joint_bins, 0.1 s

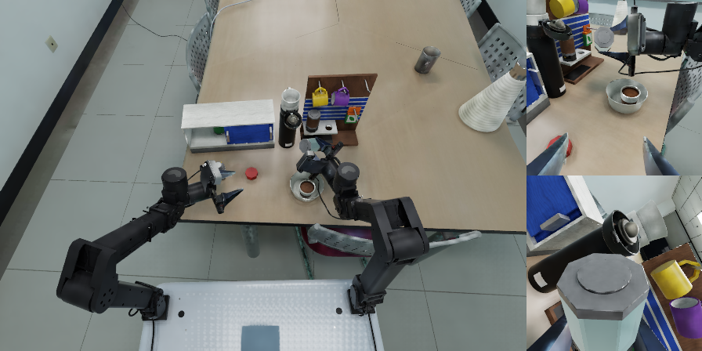R joints 8 99 38 61 -13 -60, 461 -198 164, 93 37 -4, 22 -47 86, 44. L joints -20 84 41 27 47 14, 326 58 175, 38 -90 -20, -92 -39 0, 62. Camera -88 -31 921, 50 0 -87, -3 -100 -2

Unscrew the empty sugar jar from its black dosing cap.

131 127 125 133 117 93 93 128 128 128 128 128 128 184
